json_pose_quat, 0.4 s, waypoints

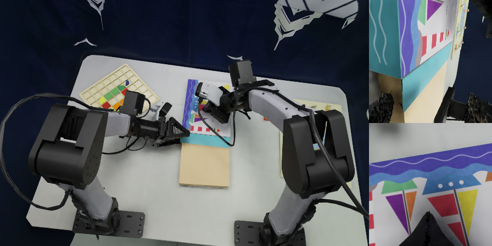R 370 -30 59, 15 57 -81, 97 -23 1, 0. L 268 44 56, 3 -92 -40, 3 -40 92, 69. Camera -13 22 793, 41 2 -91, 8 -100 1
{"right": {"position": [0.370, -0.030, 0.059], "rotation": [0.189, -0.745, -0.590, -0.248], "gripper": 0.000}, "left": {"position": [0.268, 0.044, 0.056], "rotation": [0.548, 0.836, 0.018, 0.004], "gripper": 0.069}}

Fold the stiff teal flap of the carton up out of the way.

{"right": {"position": [0.367, -0.032, 0.046], "rotation": [0.189, -0.748, -0.589, -0.240]}, "left": {"position": [0.270, 0.042, 0.058], "rotation": [0.546, 0.837, 0.015, 0.008], "gripper": 0.070}}
